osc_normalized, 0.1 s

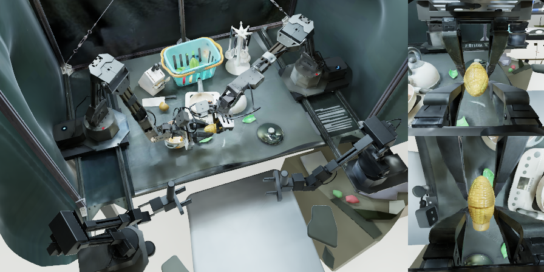R -190 32 117, 3 28 -96, 100 -8 1, 33. L -188 62 112, -9 -98 -15, -100 10 -2, 34. Camera -905 315 1212, 53 -17 -83, -30 -95 0

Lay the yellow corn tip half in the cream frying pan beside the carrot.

[0.000, 0.000, 0.000, 0.000, 0.000, 0.000, 0.99, 0.001, 0.018, -0.001, 0.000, 0.000, 0.000, 1.00]
